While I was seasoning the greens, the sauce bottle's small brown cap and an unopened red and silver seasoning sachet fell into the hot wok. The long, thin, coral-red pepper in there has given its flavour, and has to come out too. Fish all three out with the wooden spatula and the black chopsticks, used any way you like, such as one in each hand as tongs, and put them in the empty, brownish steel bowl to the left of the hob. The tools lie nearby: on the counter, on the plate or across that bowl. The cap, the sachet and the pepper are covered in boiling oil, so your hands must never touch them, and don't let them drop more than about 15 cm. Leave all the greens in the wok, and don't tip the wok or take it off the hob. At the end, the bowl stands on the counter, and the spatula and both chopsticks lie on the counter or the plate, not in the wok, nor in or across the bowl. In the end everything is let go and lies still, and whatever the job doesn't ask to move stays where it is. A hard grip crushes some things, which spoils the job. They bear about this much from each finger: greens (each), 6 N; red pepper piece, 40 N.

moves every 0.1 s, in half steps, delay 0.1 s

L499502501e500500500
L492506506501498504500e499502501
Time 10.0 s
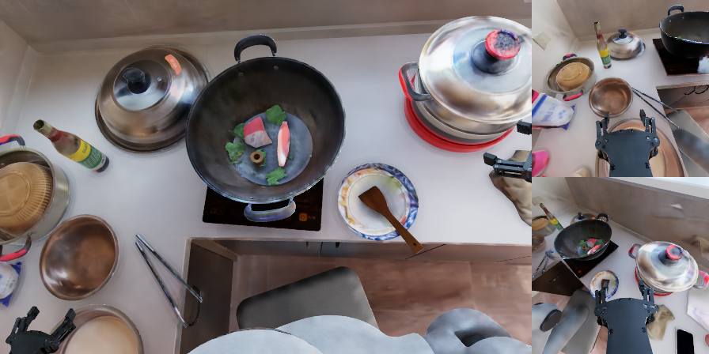C571 R575640308447559561576501565071e611647203 L373674246504559581600503493070e420659137

L482512510502496510500e499504501
L476516516500496514500e499506504
L471520522503496517500e497508506
L467520529506494523500e497510506
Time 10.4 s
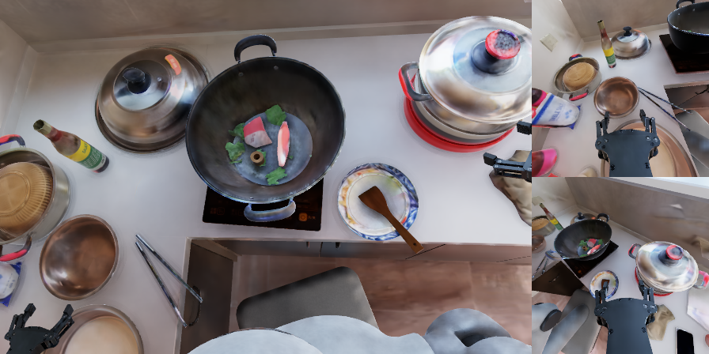C571 R575640308447559561576501565071e611647203 L367677249495557582599513497070e420660138

L462522533506492525500e499512507
L467518540509494528500e497512509
L470510546513494529500e496514510
L474504550515494531500e496514510
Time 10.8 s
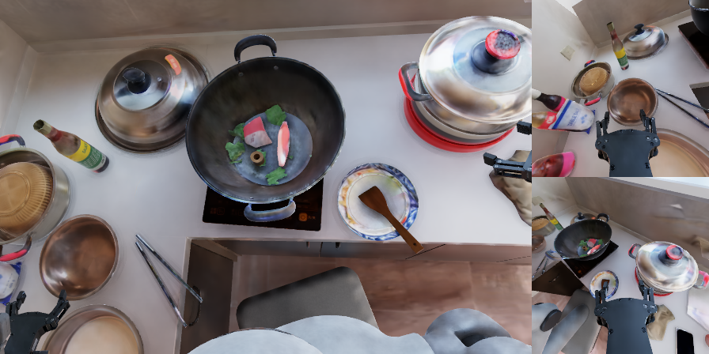C571 R575640308447559561576501565071e611647203 L359680257479549584594534504070e420662139

L480494556519496532500e495516511
L493484560523496531500e495516511
L503474561528496532500e495516511
L517464560532498530500e496516513
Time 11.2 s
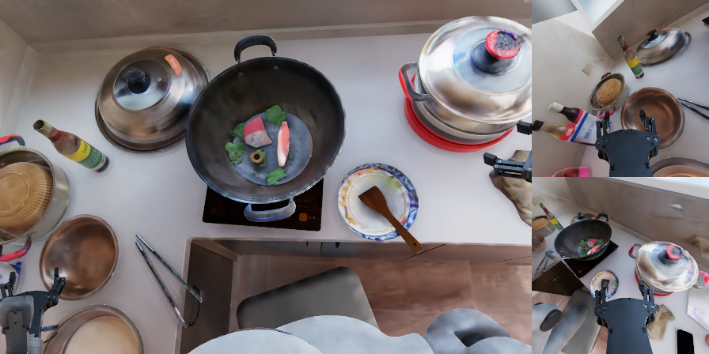C571 R575640308447559561576501565071e611647203 L355677268465528589583554516070e419665141

L531454557536500526500e495516514
L545444551540502525500e496516513
L557436541543502522500e496516513
L567432531547502517500e496516513
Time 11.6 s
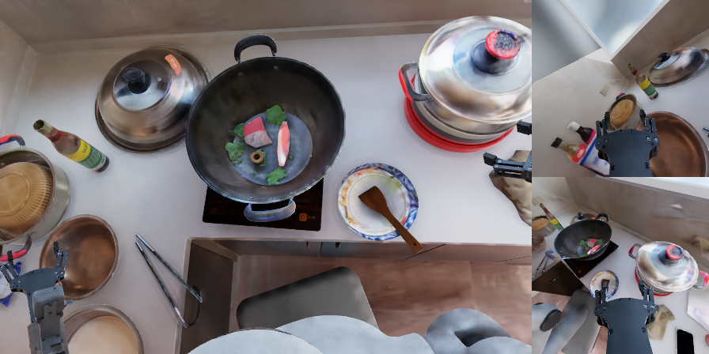C571 R575640308447559561576501565071e611647203 L363665278462494592571562533070e418668144

L575428520550504512500e495516514
L579428507551506507500e495516514
L579428493551508502500e496516516
L577434480551508496500e497516514
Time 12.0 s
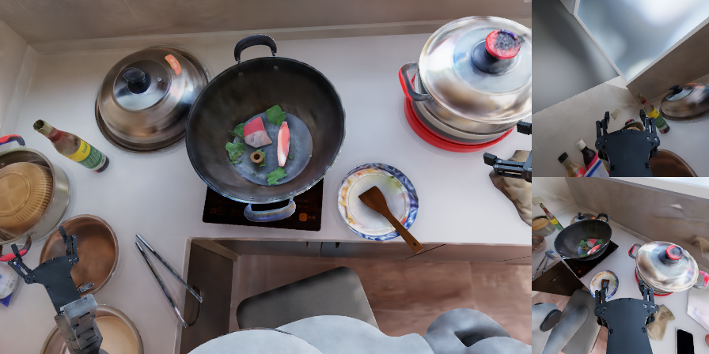C571 R575640308447559561576501565071e611647203 L378649279466458584568551553070e417672146

L572440469552508492500e495514514
L563450461551510488500e495514514
L553460457545510485500e496512513
L544470454542510482500e497510511
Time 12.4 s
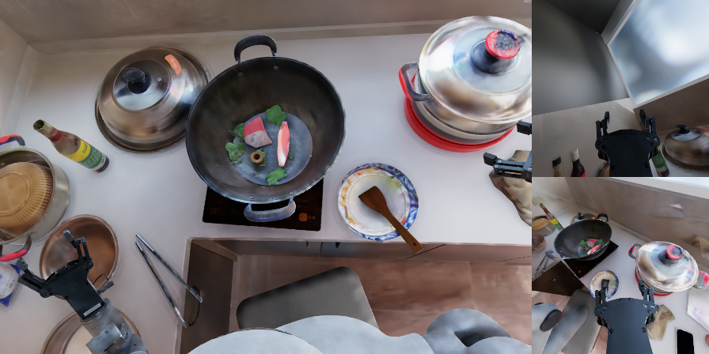C571 R575640308447559561576501565071e611647203 L389639271466435568573527563070e417674149

L539476454539512479500e497510511
L530484457534512480500e496508510
L522490460531510480500e497508509
L516496466526508481500e497508509
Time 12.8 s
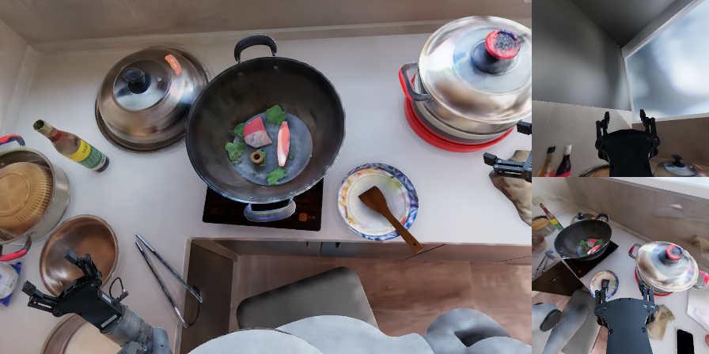C571 R575640308447559561576501565071e611647203 L396634260459423549580496560070e416676151

L511500471521508484500e497506509
L507502479517508486500e499504504
L505502486511506488500e499502504
L503500491507504493500e499502501
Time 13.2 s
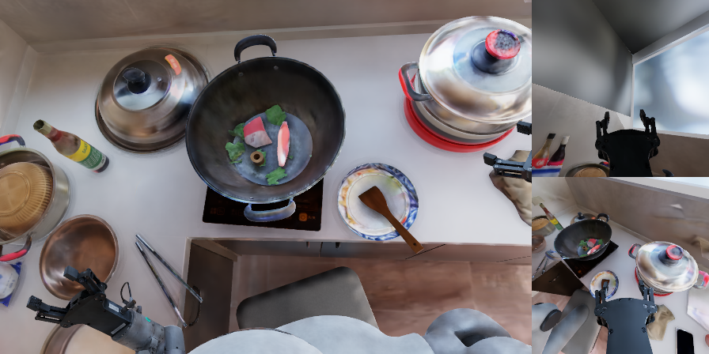C571 R575640308447559561576501565071e611647203 L398634256453422542581481555070e416677152

Le499500501
hold
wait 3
L504538507486494500500e514498491
L516640515448480502500e546488467
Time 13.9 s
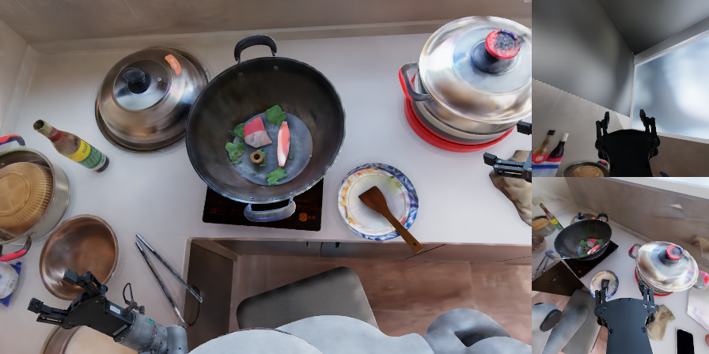C571 R575640308447559561576501565071e611647203 L398636256453423543581481556070e420676149

L544766501404468505500e585470437
L588844452374468507500e613446423
L567722451419484500500e575460450
L592698416424492502500e571452458
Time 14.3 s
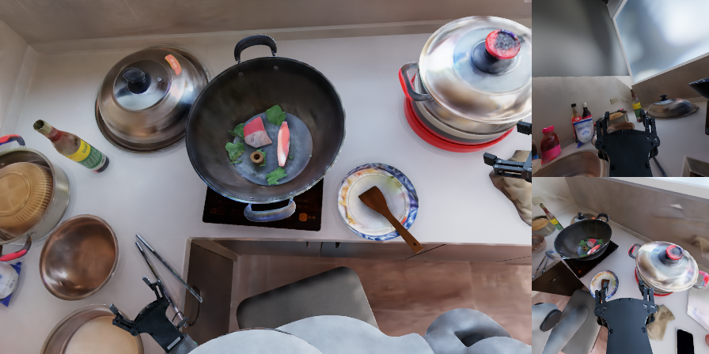C571 R575640308447559561576501565071e611647203 L411687251444461573569527567070e434669140

L626702389414496509500e578442459
L618670389426498501500e569444466
L553566445470500499500e531474485
L511514486494500500500
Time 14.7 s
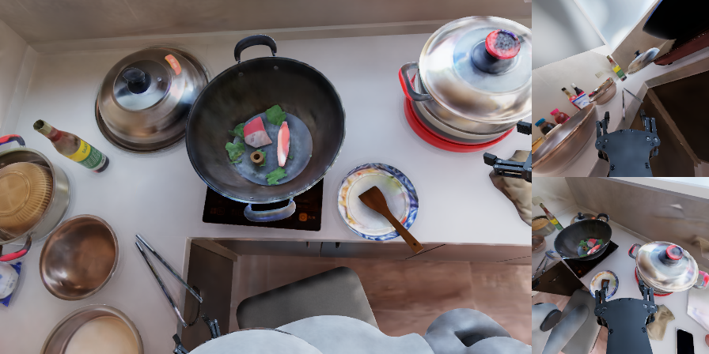C571 R575640308447559561576501565071e611647203 L430716235445492583567556549070e444662134

hold
hold
hold
R504502501e500500500
R519510510503504494500e499500496
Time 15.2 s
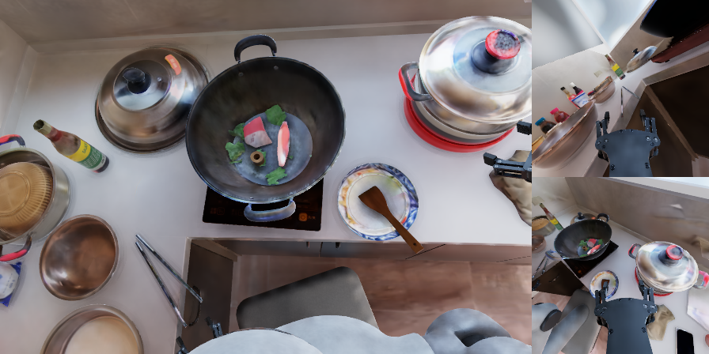C571 R575640308447559561576501565071e611647202 L430716235445492583567556549070e445661134

R539520520504510487500e496500493
R557530527505516483500e494500489
R574538532508520477500e493502485
R591546535508522472500e490502482
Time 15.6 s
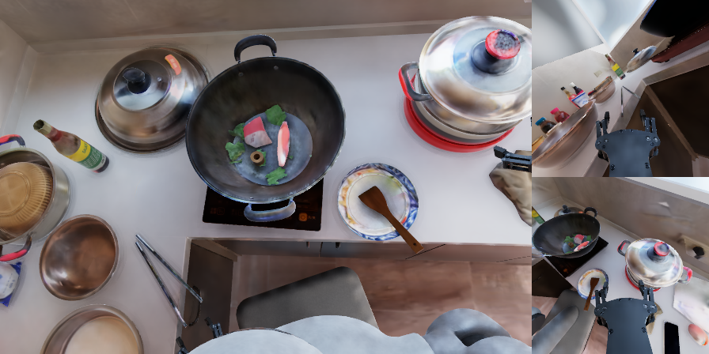C571 R586646314462562569582487556071e610648201 L430716235445492583566556549070e445661134

R605548535508524466500e491500480
R618548530511524460500e488500478
R628546523512524456500e485500472
R632542516512524453500e484498471
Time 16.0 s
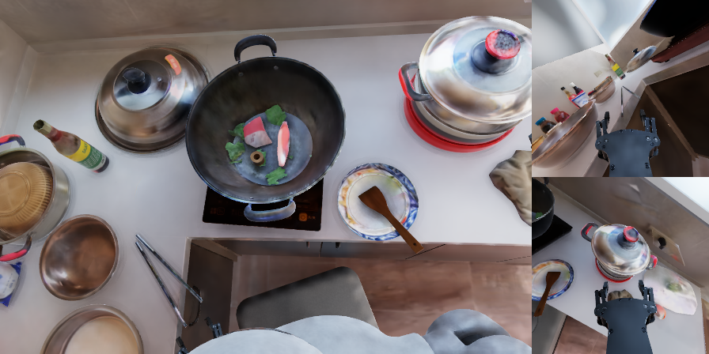C571 R610654321493562579582459539071e608648196 L430716235445492583566556550070e445661134

R629538507510520449500e482498472
R622532500509516445500e481498471
R610524495510512443500e480496469
R590518490510506440500e477496467
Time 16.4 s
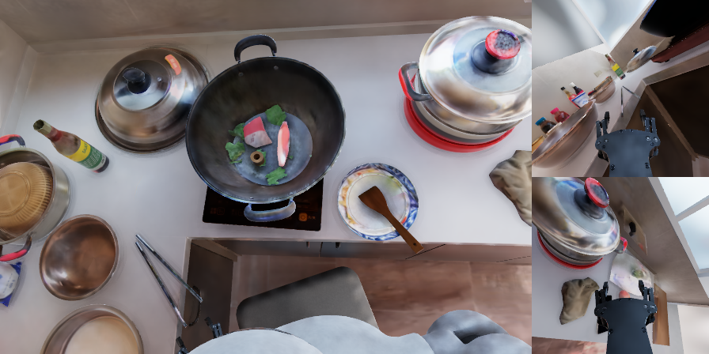C571 R636659322527549583561425525071e604647190 L430716235445492583566556550070e445661134

R569518486509498442500e475496465
R542520485507490443500e474494467
R518524484505486446500e474494467
R488532483503478450500e472492468
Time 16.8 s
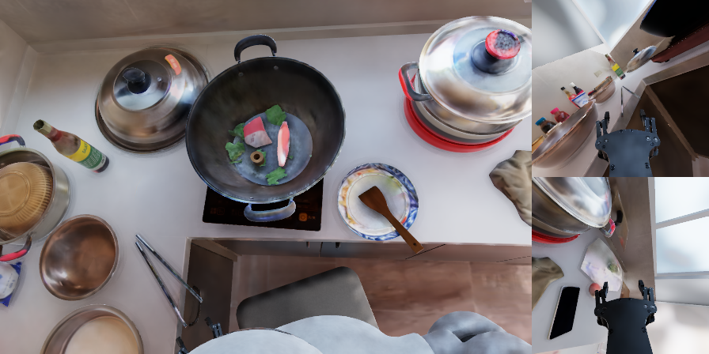C571 R646660320539530587527406521071e600647185 L430716235445492583566556550070e445661134

R460540484502470455500e471492467
R437552479501466462500e470490468
R417562473499460469500e468490470
R400574465495458476500e470490471
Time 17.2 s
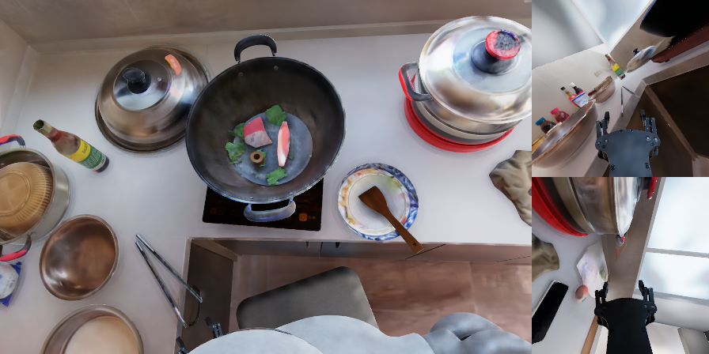C571 R633668317521516597486403519071e593645178 L430716235445492583566556550070e445661134

R389582454494456483500e468488472
R376584444494454492500e470488474
R374584435490454499500e468488475
R373580425490456504500e470488477
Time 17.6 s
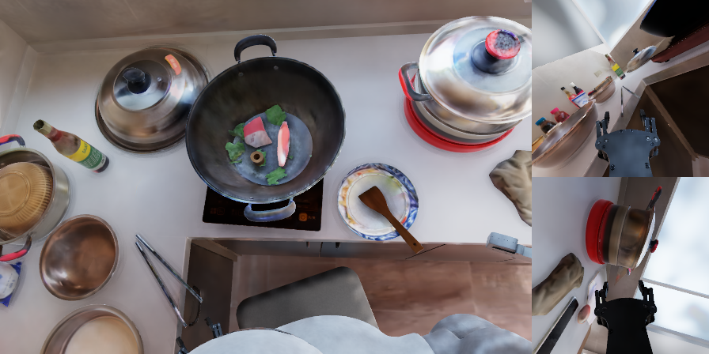C571 R607684307489519598472405515071e587643172 L430716235445492583566556550070e445661134

R378572419490460510500e470488479
R382568415488462513500e471490481
R392556416488466516500e474490484
R402544417488472519500e476490485
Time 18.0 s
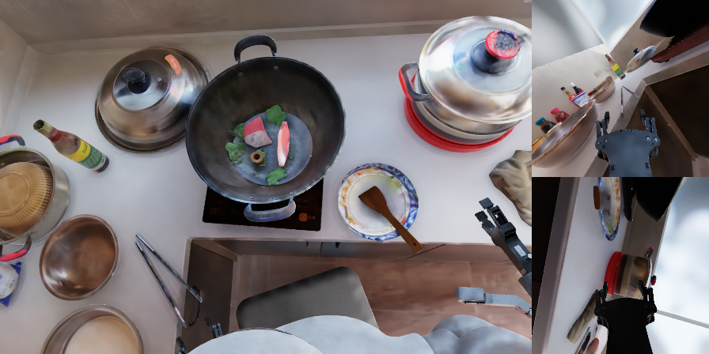C571 R582697290460523589475404514071e582641169 L430716235445492583566556550070e445661134

R414534423488476519500e477490486
R425526431489478517500e480492489
R439520442490482516500e486494492
R454514453492488514500e487496493
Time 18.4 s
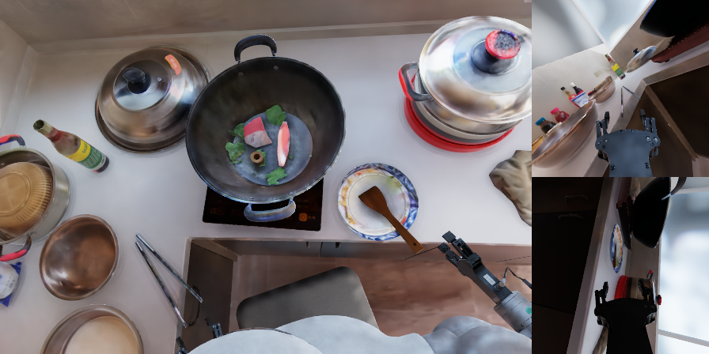C571 R566703276443523579484403518071e578639166 L430716235445492583566556550070e445661134

R468510467495492511500e490496496
R483506481497496506500e494498497
R494504492e497498497
R497502497
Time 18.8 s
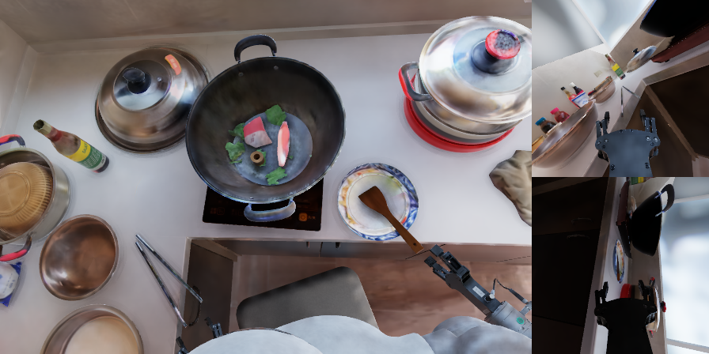C571 R562704272439522576488403519071e576639166 L430716235445492583566556550070e445661134

hold
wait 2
R493506504499500499465 L493502504497500503460
R485512510497502500465 L485504507496500504460
R481512517499502501476 L480506512494502506471e525496499
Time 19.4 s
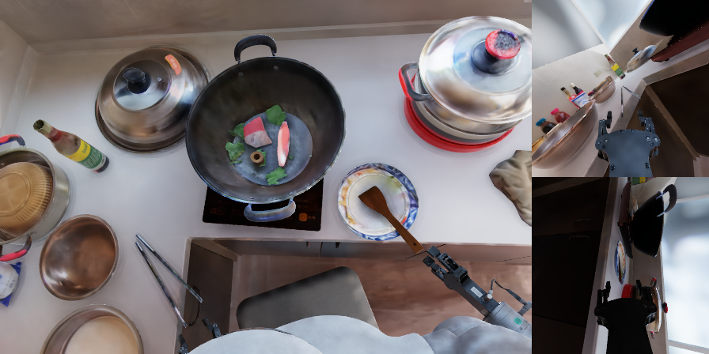C571 R560706272439524576488403521042e576640166 L428717235445493583566558549040e446661134

R481512517500502500493 L480506512496502507490e534496499
R481508520 L478504509496498507500
R482506522 L480506509494500506500
R482504524 L482504513
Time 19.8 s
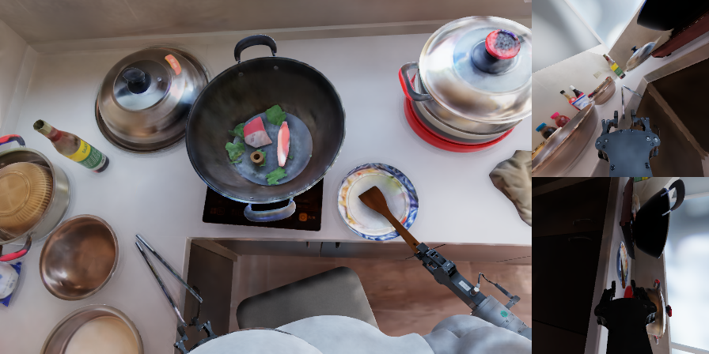C571 R557708276440525576488403522036e575643166 L425718238446493584563562546030e449661134

R482504524 L483502514e520504505
R488500516 L489500512e527502504
R489500514 L490500507
R488502516 L490502510
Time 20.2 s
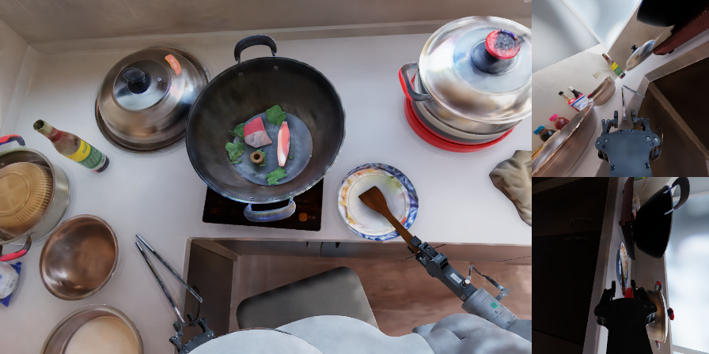C571 R554709279440525576488403522036e575646167 L422718240446493584563563546030e451662135

R488500516 L489502512
R493498510501500501465 L493500507500500500470
R499498504501500501465 L497500503500500500470
R499498501501500501477 L500500500500500500481
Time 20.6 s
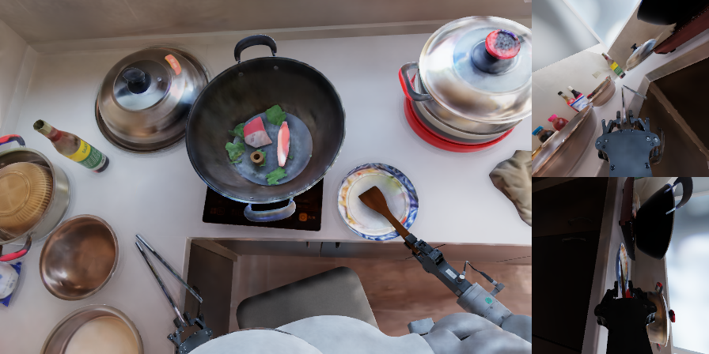C571 R553709281440524576488403521015e575648167 L421719241446493584563563546013e451663135

R499500501500500500495 L500500500500500500494
R501500501500500500495 L500500500500500500494
R501498501500500500495 L500500500500500500494
R501490501 L500492500
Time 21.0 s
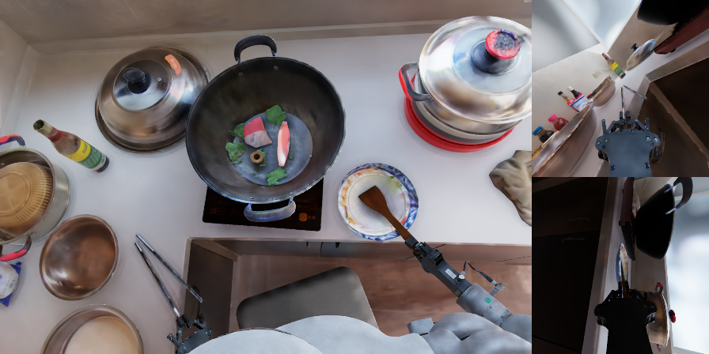C571 R552709281440524576488403521007e575648167 L421719241446493584563563546007e451663135

R500486500 L500484500
R499478499 L500476500
R499474499 L500472500
R501480499 L500478500
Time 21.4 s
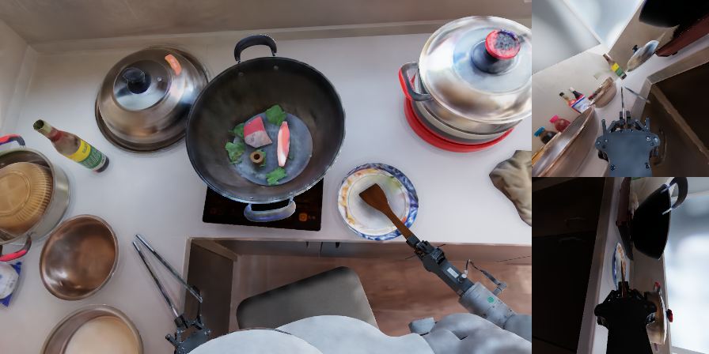C571 R552705281440524576489403521007e575646167 L421714241446493584563563546007e451660134

R501480499 L500478500
R499474499 L499474499
R499478499 L499478499
R500490497 L500490500
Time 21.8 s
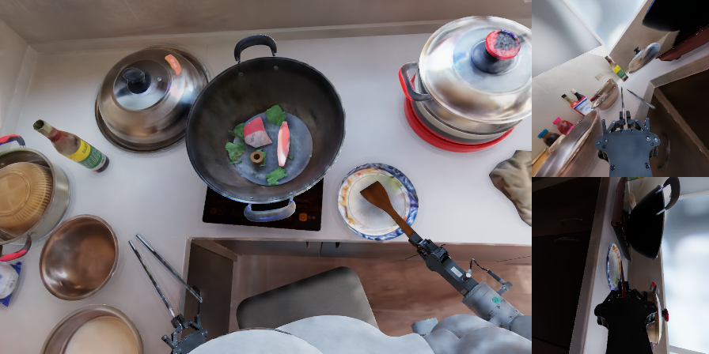C571 R552701281440524576488403521007e575643166 L421710241446493584563563546007e451657133

hold
hold
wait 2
L499496504503500500494e494502500
L493482521511500494494e482518505
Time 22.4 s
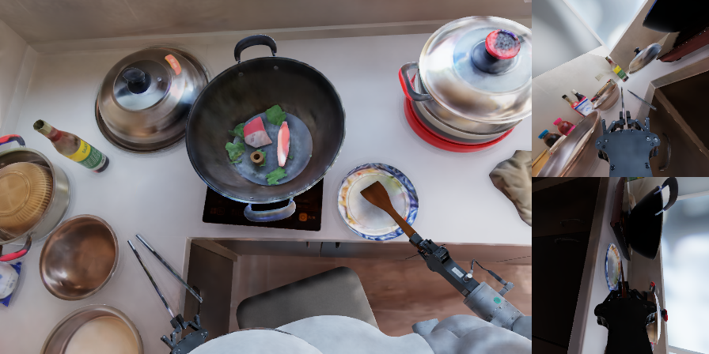C571 R552701281440524576488403521007e575642166 L421709241446493584563562546007e450658133

L488464547525502485494e464536515
L483444570538504481494e445556525
L479430582548506476494e430568538
L479418591552510472494e415572551
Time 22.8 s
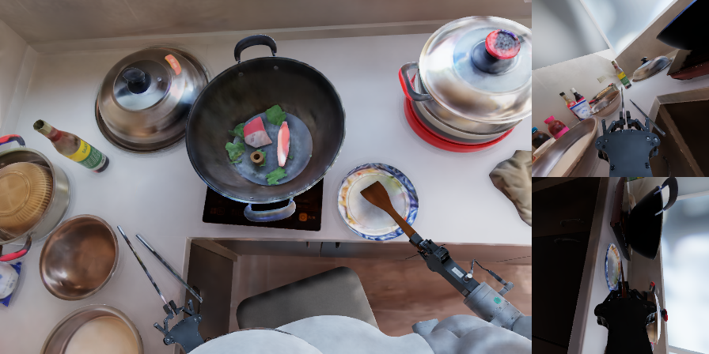C571 R552701281440524576488403521007e574642166 L417700253445481581571541558007e440666138

L478412595553514468494e404568563
L478408595550516465494e395560574
L479406591547520465494e390548586
L482408585543522467494e389532590
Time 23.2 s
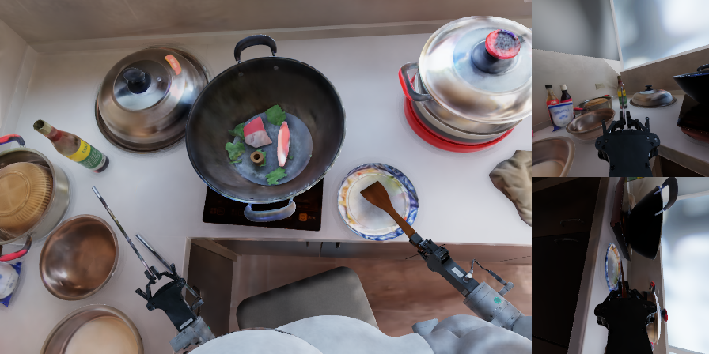C571 R552701281440524576488403521007e574642166 L411684271446468578582500557007e421677151

L482416580535522470494e392514593
L482422571529522473494e400498590
L481430563522520477494e410484582
L480440553517516480494e422474572
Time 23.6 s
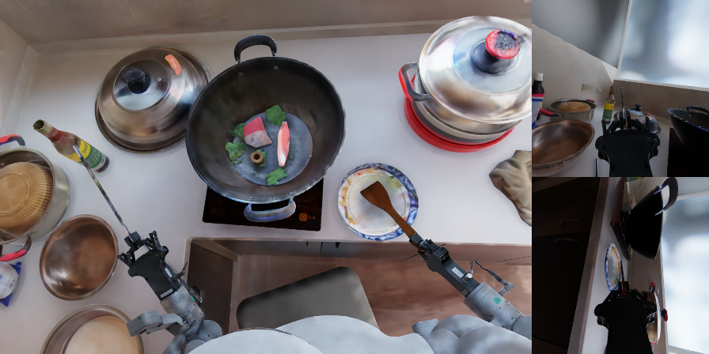C571 R552701281440524576488403521007e574642166 L407670285449464578586471543007e401678167

L481448543512512484494e433470561
L484458531508510489494e449468548
L488470521505506491494e464472532
L493482513501504496494e479484519
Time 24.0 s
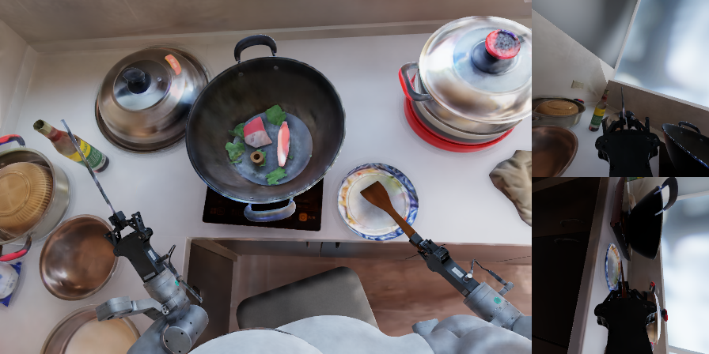C571 R552701281440524576488403521007e574642166 L403663292451465580585460535007e390673177

L497490506e492492506
L500496500
hold
hold
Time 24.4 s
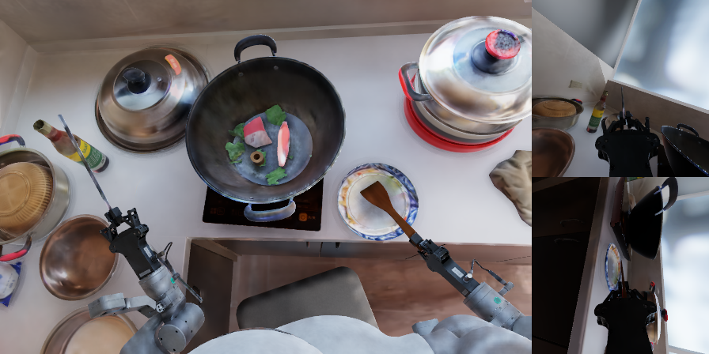C571 R552701281440524576488403521007e574642166 L402662293451466580585460534007e388672179

hold
L501498504e501504504
L503494514500502503494e499502510
L506490525497504506494e493500519
L511484538493506507494e488496527
L514476549493508510494e484492537
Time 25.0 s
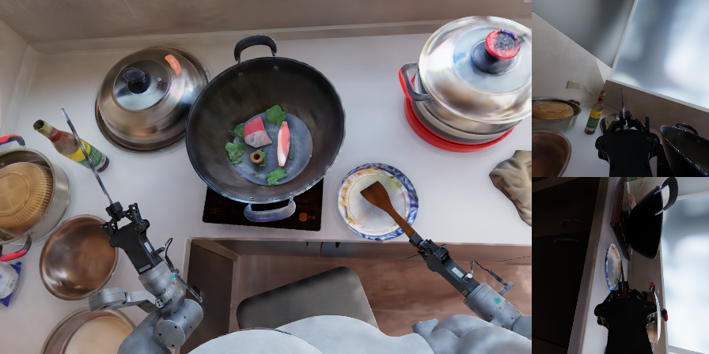C571 R552701281440524576488403521007e574642166 L404660297454467583587463533007e387671182

L520468558492510511494e480488544
L523466566489512514494e477482550
L527460570488514519494e474476553
L530456573486516520494e473468554
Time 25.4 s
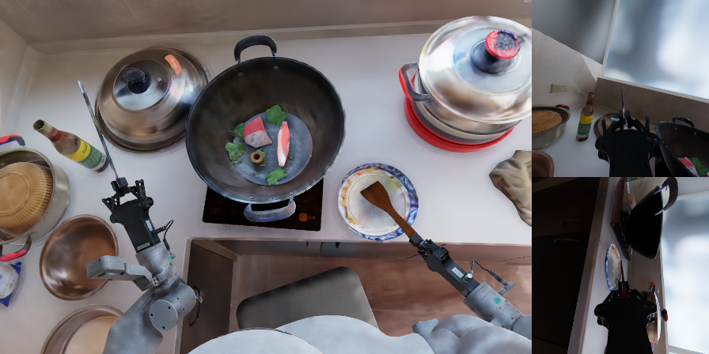C571 R552701281440524576488403521007e574642166 L408655310465470589593475528007e383668191

L533456573483518520494e473462554
L534456571482518522494e474456553
L537454566481518523494e474448550
L537456560479520524494e475442546
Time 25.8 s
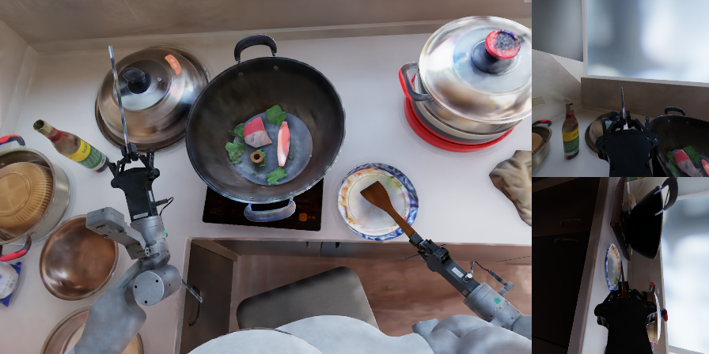C571 R552701281440524576488403521007e574642166 L416649325481481596598492518007e378659200

L535456550478520523494e478436537
L531460540476520522494e481434532
L532460530476520522494e482432524
L527464518478518520494e485430519
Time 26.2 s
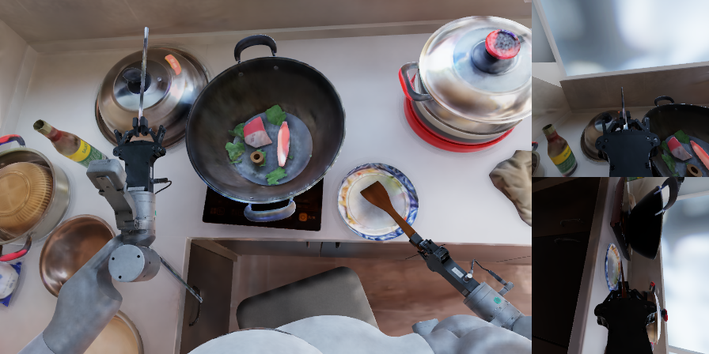C571 R552701281440524576488403521007e574642166 L424643334498499600600509502007e374647207

L526466508478516517494e489432512
L521468498476516516494e490434504
L521470490476516513494e493438499
L515472481478514512494e496444493
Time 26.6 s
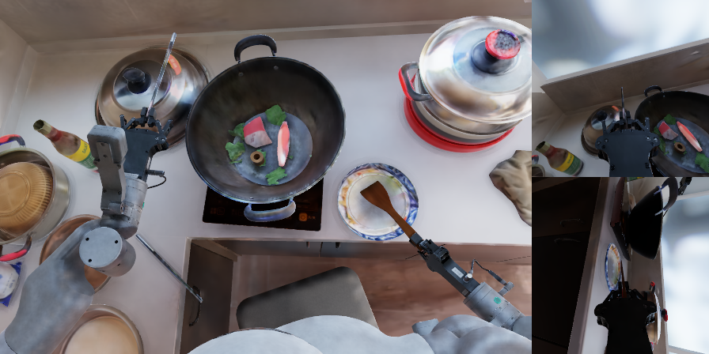C571 R552701281440524576488403521007e574642166 L430639333510518598597518486007e372634208

L515474476479512510494e498450490
L512476473482512507494e498456487
L512478473485510507494e500462486
L508482474487508504494e501468487
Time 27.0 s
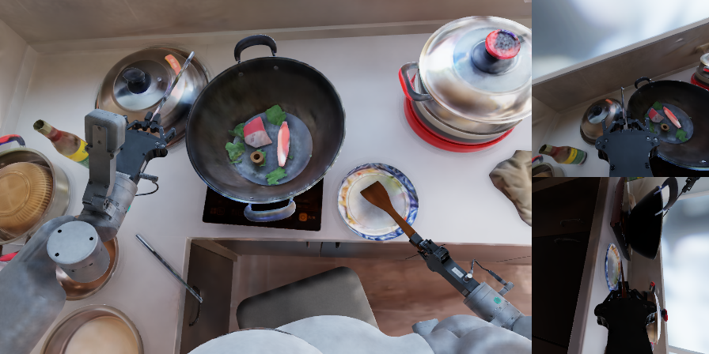C571 R552701281440524576488403521007e574642166 L433636328517534592595520475007e371626207

L508486477489506503494e500476489
L504490482492504503494e501484490
L501492490e500490494
L499496496e501496496
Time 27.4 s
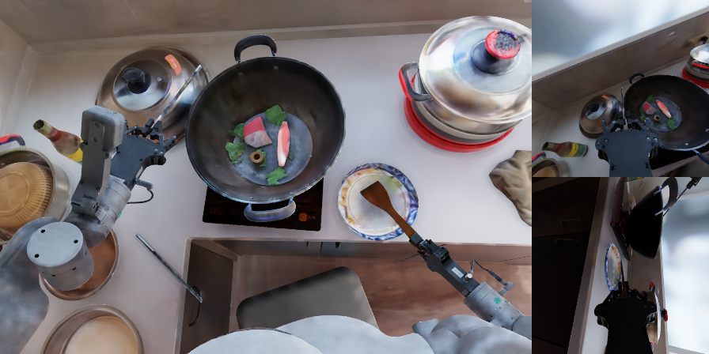C571 R552701281440524576488403521007e574642166 L435634324520539590593521470007e371622205

hold
hold
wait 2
L517508502493504499494e502492513
L559528502477516498494e509470545
